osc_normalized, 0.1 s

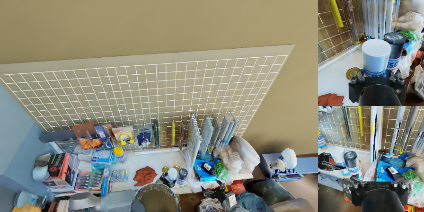R 306 -323 198, 79 23 -56, 29 -96 1, 104. L 403 -111 96, 58 -58 -57, -74 -67 -7, 64. Camera -55 -17 1283, 70 -3 -71, -8 -100 -3

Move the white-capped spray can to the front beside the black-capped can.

[0.000, 0.000, 0.000, 0.000, 0.000, 0.000, -1.00, 0.002, 0.002, -0.011, 0.000, 0.000, 0.000, 0.54]
